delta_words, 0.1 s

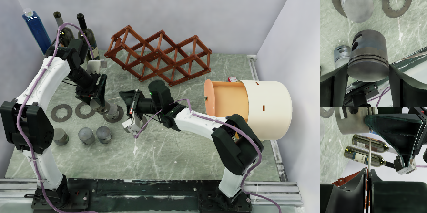R -115 742 494, -93 29 22, -30 -95 -4, 2. L -215 770 483, 38 92 6, 90 -35 -27, 57. Camera 944, 4 85 52, 100 -4 0

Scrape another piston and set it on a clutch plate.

R right 19 up 26 away 7 tipnear 3 cw 1 tipleft 1 close 2 L left 40 down 11 away 4 tipaway 1 cw 2 tipleft 5 close 41
